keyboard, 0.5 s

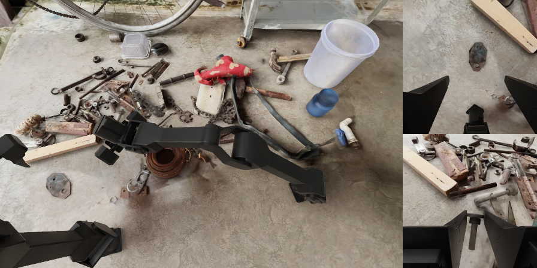R -298 612 279, -63 66 41, 53 -2 85, 21. L -487 487 100, 2 100 -2, 61 0 79, 86. Camera 653, 0 91 42, 100 0 0

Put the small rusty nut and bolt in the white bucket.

R> d72 r58 w27 e4 x21
